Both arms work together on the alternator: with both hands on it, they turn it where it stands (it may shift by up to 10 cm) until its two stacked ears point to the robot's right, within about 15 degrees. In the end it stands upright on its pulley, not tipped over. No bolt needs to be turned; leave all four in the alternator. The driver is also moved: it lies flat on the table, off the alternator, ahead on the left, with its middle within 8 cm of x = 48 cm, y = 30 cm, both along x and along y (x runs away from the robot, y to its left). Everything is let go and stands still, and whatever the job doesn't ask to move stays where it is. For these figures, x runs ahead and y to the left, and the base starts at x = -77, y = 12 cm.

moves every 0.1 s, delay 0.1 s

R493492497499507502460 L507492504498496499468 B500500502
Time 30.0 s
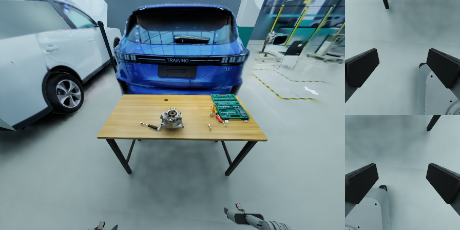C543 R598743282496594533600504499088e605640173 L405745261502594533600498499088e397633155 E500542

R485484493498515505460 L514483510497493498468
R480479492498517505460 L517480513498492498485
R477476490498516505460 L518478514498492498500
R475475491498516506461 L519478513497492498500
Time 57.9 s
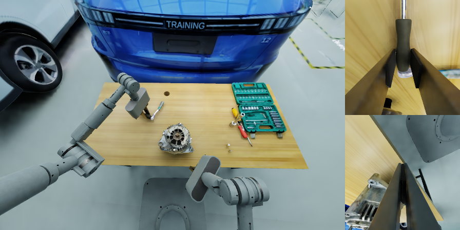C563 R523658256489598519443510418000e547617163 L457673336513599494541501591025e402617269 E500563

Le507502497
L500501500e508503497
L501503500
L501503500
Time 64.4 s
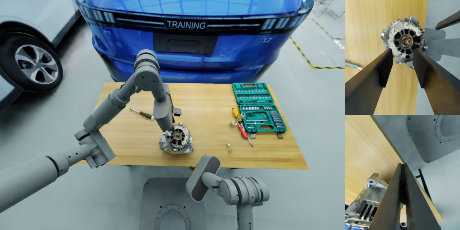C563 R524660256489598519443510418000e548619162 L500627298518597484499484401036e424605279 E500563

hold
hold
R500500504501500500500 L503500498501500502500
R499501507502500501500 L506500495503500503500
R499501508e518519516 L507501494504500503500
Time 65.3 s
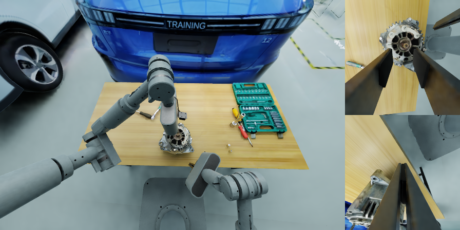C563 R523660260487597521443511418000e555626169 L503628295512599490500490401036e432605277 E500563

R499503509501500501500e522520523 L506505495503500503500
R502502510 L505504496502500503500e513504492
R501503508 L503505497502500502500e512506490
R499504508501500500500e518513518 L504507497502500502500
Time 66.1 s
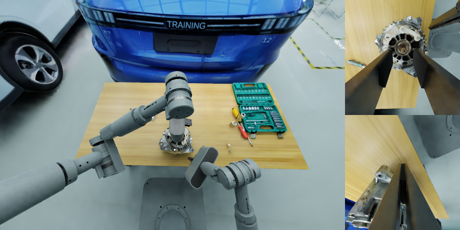C563 R522663267486596524443512419000e567635182 L506633293503600498500498400036e438607273 E500563

R500507506501500501500e519509514 L502508499
R502507507 L500508499501500501500
R500506504 L500508499502500502500
R499505504501500500500 L500507500
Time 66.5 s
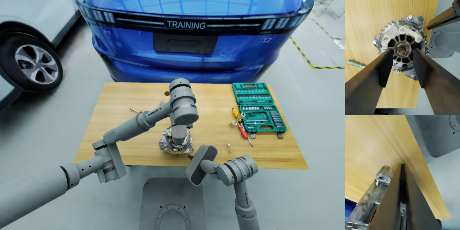C563 R523666270485596525443513419000e571637185 L507636292501600500500500400036e439609270 E500563

R500504503e509503504 L500505500e505506492
R501504501e510503504 L500505499e506507490
R501504501501499501500 L501506498
R500503500 L500505500
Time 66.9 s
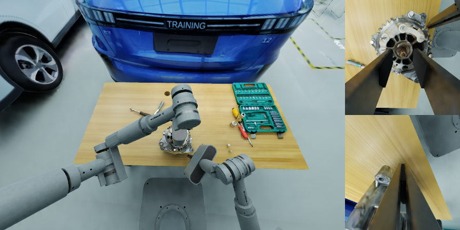C563 R522667271484595527443513419000e573638186 L506639292500600500500500400036e440611268 E500563

R500503500 L500504500
R500503501 L500504500
R500503500 L500504500
R500502500501500500500 L500503499e503504494
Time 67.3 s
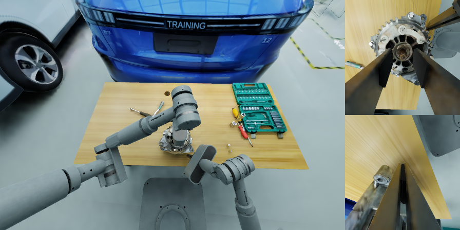C563 R522668271484595527443513419000e574638185 L507640292501600500500500400036e440612267 E500563

R500502500 L500503499e504504493
R501503500 L500504499
R500502500501500501500 L500502500
R500502500 L500502500
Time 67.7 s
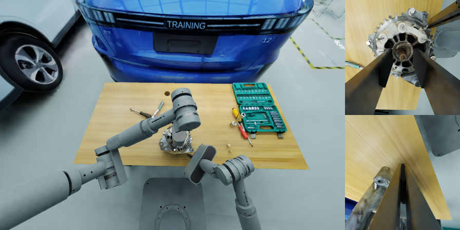C563 R522669271483594529443514419000e575638184 L506641292500600500500500400036e440613266 E500563

R501503499 L500503500
R500502499 L500503500
R500502500501500501500 L500503500
R500502501 L500502500500500500474
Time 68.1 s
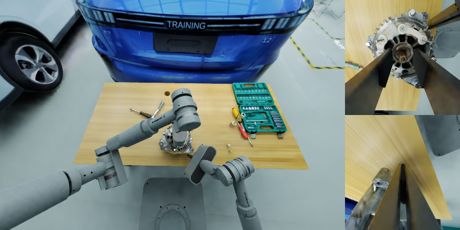C563 R522670272482594529443515419000e576638183 L507642292501600500500500400036e440613266 E500563

R501502501 L500500500500500500474
R500500502e494499499 L500500500500500500490
Re495498498
hold
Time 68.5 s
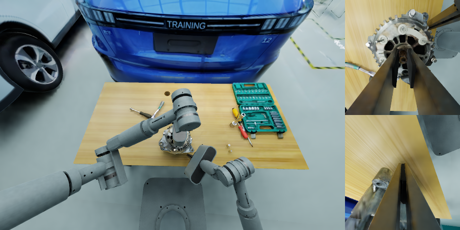C563 R522670272482594530443515419000e577638183 L507642292501600500500500400014e440613266 E500563

R500500501 Le504502496
L500500500500500500506e504502496
hold
hold
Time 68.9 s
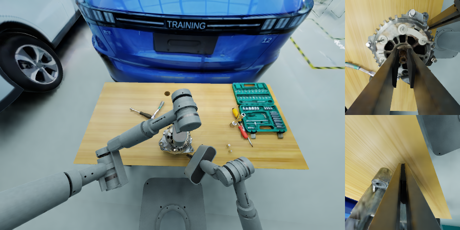C563 R522670272482594530443514419000e576638182 L507642292501600501500501400014e441613265 E500563

hold
R500502504500499500506
R500503507500498500500
R504501508500495500500
R507500508500492501500
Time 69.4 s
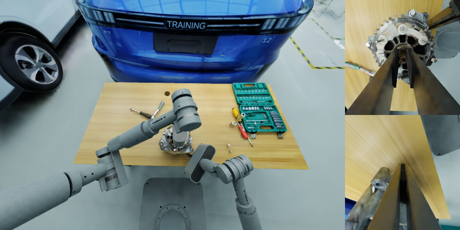C563 R522671273481594528446514417000e577638184 L507642292501600501500501400014e441613265 E500563

R509500511501491501500 L500500499500495500500
R510500513501491500500 L500500500500490500500
R508500510501493500500 L501500500500492500500
R507500510501493501500 L500500499500490500500
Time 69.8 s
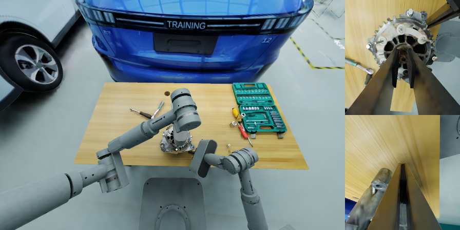C563 R525671276476594525458513410000e582640190 L507642293501600501510501401014e441614264 E500563

R507500511500491501500 L500501499500486500500
R506499510500493500500 L501501499500490500500
R505499511501492500500 L500500500500490500500
R505500513501490501500 L500500500500487500500
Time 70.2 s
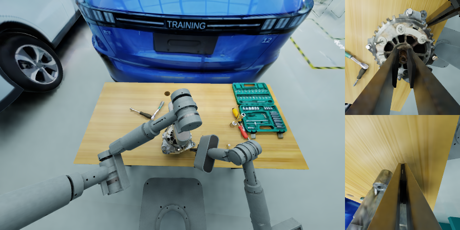C563 R528671280471593522471513405000e586641197 L506642293500600501529501404014e443615262 E500563

R505500511501492501500 L501500499500490500500
R504500511501491500500 L500500500500490500500
R504500513501489500500 L500500500499486500500
R503499511501492501500 L501500500499489500500
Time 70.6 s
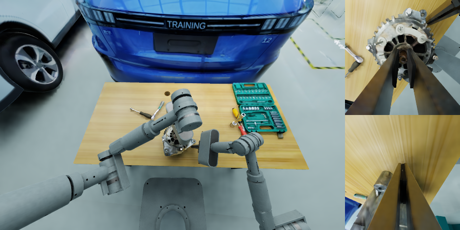C563 R530672285468593518486514402000e591642204 L506642293499600500547501412014e443615262 E500563

R503500512502491501500 L501500500500490500500
R502500514502488500500 L500500500500487500500
R502499511501491500500 L500501500500489500500
R501499512501491501500 L500500499500489500500
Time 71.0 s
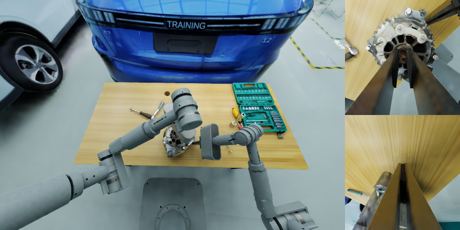C563 R531672290465592515500516401000e594642212 L506642293499600500561501421014e442614263 E500563

R500500514502488501500 L500500500500487500500
R500500511502490500500 L501501500500490500500
R499499511502491500500 L501500500500490500500
R498499514502489501500 L500500500500486500500
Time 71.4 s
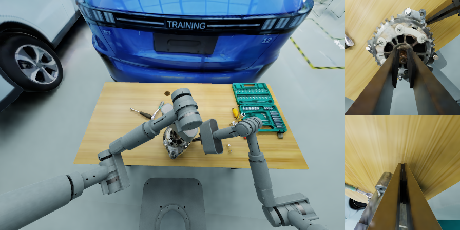C563 R531672295462592511516518403000e597641219 L506642293499600500574501433014e443614263 E500563

R498499511502491500500 L500500500500489500500
R497499511502491500500 L501500500500490500500
R496500513502488501500e496497515 L501500500500487500500
R497500511502491501500e493498510 L500500500500490499500
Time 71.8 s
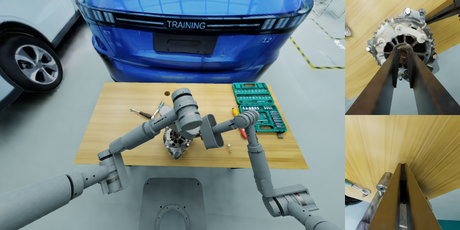C563 R530672300460591507532521408000e598639226 L506642293499600500586501448014e443614263 E500563

R495499510502491501500 L500500500500489499500
R494499511503488501500 L501500500500486500500
R495499510502491501500 L501500500500490500500
R494499509502491501500 L500500500500490500500
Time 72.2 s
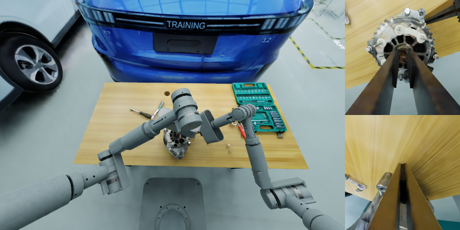C563 R528670305458591504544525414000e596636232 L505640294499600500593501463014e442613263 E500563

R493499511503488501500e490496512 L500501500500486500500
R494499509503491501500e487497508 L500501500500489500500
R492499508503492501500 L501500500500490500500
R491499509503489501500 L501500500500487500500
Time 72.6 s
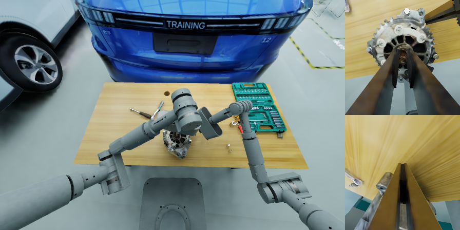C563 R526670309457590502556529422000e593635237 L505641294499600499598501480014e442613263 E500563

R492499508502491501500 L500500500500489500500
R492499508503491501500e487496508 L500500500500489500500
R489499509504488501500e484496508 L500500500500487500500
R490499506502491501500 L501500500500490500500
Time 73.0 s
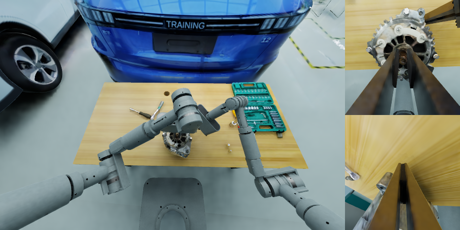C563 R522670313456590498568533434000e591633241 L505641294499600499600501500014e442613263 E500563

R491499506502492501500 L501500500501489500500
R488499507504489502500 L500500500501486500500
R491499505503491501500e486497504 L500500500500490500500
R491499504503491501500e482497503 L500500501500490499500
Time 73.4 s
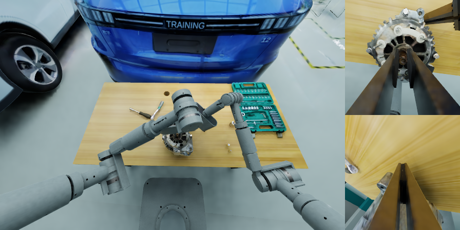C563 R519670315455589496575536445000e588631245 L506641293499600499599501515014e442613263 E500563

R485499504503489502500 L500500501500486499500
R489500503502492501500 L500500500500489500500
R490499503503492501500 L500500500500490500500
R487499503504489501500e485496504 L500500500500487500500
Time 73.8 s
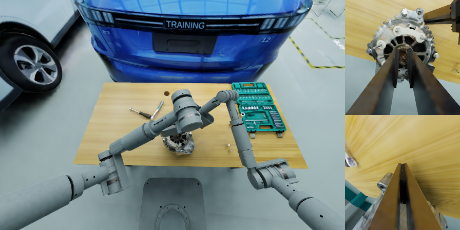C563 R514670317454589494581539457000e583629247 L506641293500600499595501531013e442613263 E500563

R490499502503491501500e482496502 L501500500500489500500
R489499501502493502500 L500500500500490500500
R489500501503492502500 L500501500500489500500
R489499501503492501500 L501501500500490500500
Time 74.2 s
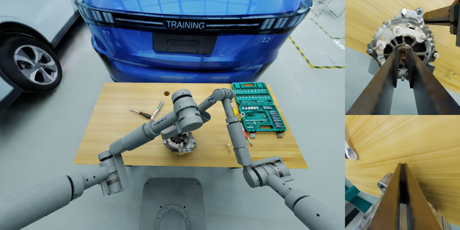C563 R510670318453588492585543471000e579628249 L506641293500600499588501547013e442613263 E500563

R493499500501494500500e489497501 L500500500500494500500
R493500499501495501500e487498499 L500500501500494500500
R490499499502494502500 L500500501500492500500
R492499499502494501500 L500500500500493500500
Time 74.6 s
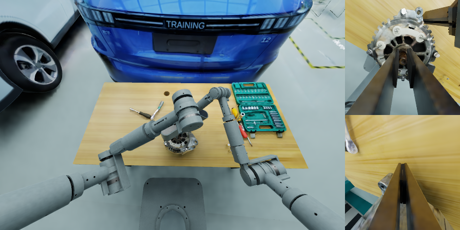C563 R507669319453588491588544481000e576627250 L506641293500600499582501557013e442613263 E500563

R493499499502495501500 L500500500500493500500
R494500500502496501500 L500500500500494500500
R494500499502496501500e490498498 L500500500500495500500
R494499499501496500500e489498498 L500500500500495500500
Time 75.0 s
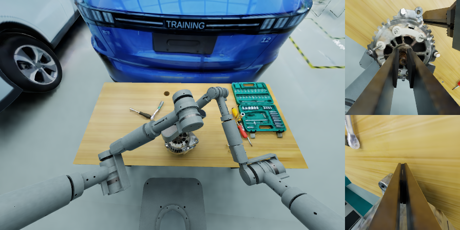C563 R504669319453588491588546490000e574626251 L506641293500600499576501565013e442613263 E500563

R494499499501496501500 L499501500500495500500
R495499499501496501500 L500500501500496500500
R496500498501497500500 L500500501500496500500
R496500499 L499500500500496500500
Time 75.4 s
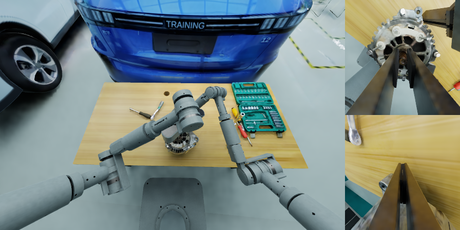C563 R502669319453588489588546495000e572625251 L506641293500600498571501570013e442613263 E500563

R496500499501498501500 L500500500500497500500
R497500499e493499497 L500500501500497500500
R497500499500498500500e491499498
R496499499500497501500 L499500500500497500500
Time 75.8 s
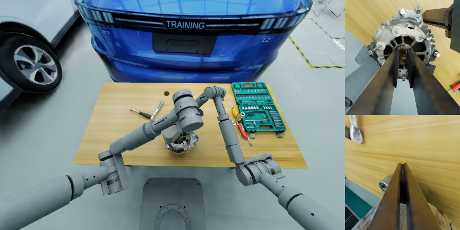C563 R501669318453588489588547498000e571625250 L506641293500600498568501573013e442613263 E500563

R497499499
R498500499501499500500 L500500500500498500500
R498500499501498500500 L500501500500497500500e496499504
R497500499 Le496499504
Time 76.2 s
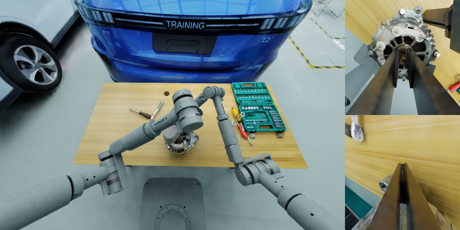C563 R501669318453588489588547500000e570625250 L506641293500600498566501575013e442613263 E500563

R497500499501498500500 L499500501501497500500
R497500498 L499500501500497500500
R497500499501498501500 L500500501500497500500
R497500499
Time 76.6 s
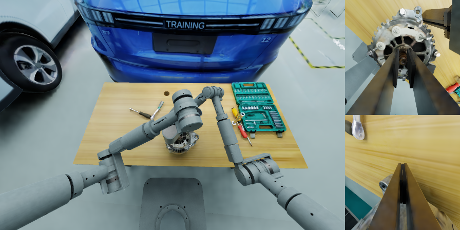C563 R500669318453588489588548503000e569625250 L506641293501600499564501577013e442612264 E500563

R498500499e494499498
Re494499498
hold
hold
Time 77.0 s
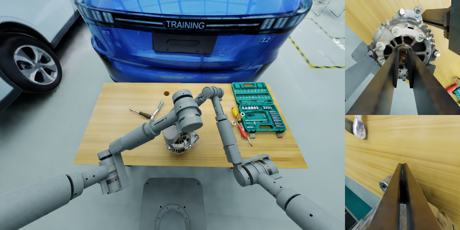C563 R499669318453588489588548505000e568624250 L506641293501600499562501578013e442612264 E500563

hold
R501497502500502500490 L499500500500499500523
R502494506501504500500 L499500500500499500523
R504492507501504500500 L500498500500500500509
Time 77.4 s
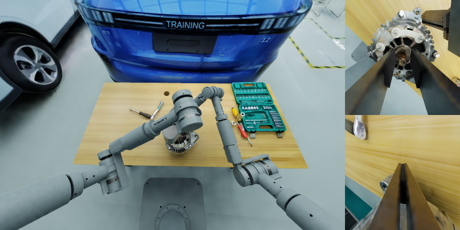C563 R499668318453587490588548503000e568624250 L506641293500600499562501578032e442612264 E500563

R506491507501503500500 L500496500
R507490507501503500500 L500495500
R507490507 L500495500
R512485507501504500500 L499487500
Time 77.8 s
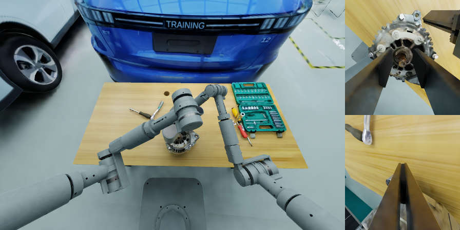C563 R501664320452587493587548500000e569624250 L506640294500600499562501579036e442612265 E500563

R517480508501506500500 L500478500
R519479506501505500540 L498472502500500498534
R520479505502505500540 L494469503500500495534
R521480504502506500536 L491473503499499494516
